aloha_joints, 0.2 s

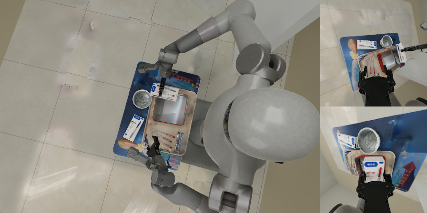R joints 29 54 -65 -94 117 45 -27, 317 -151 134, -1 44 -90, 5 -90 -44, 60. L joints 24 28 4 -127 -69 68 25, 285 151 219, 36 -42 -84, -16 -91 39, 65. Camera 265 95 1348, 3 -12 -99, -96 -27 1
[0.418, 0.486, 0.067, -2.213, -1.200, 1.181, 0.431, 0.92, 0.510, 0.947, -1.131, -1.634, 2.037, 0.792, -0.476, 0.85]

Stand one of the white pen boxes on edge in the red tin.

[0.341, 0.473, 0.123, -2.169, -1.432, 1.193, 0.614, 0.91, 0.516, 0.893, -1.115, -1.578, 2.000, 0.822, -0.348, 0.28]
